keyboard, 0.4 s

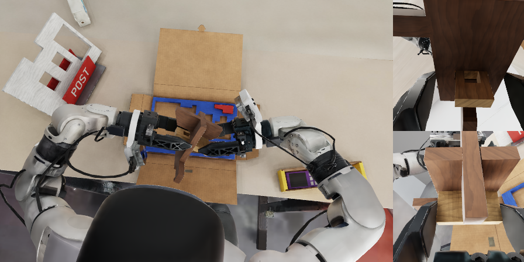R 17 547 144, -99 11 -13, -1 68 73, 60. L -21 536 153, 97 19 -15, -3 70 71, 64. Camera 684, 0 96 29, 100 0 0

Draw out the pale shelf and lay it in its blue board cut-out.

R> d9 f7 s2 k1 l1 x22 L> a6 r3 w5 i1 q1 x41
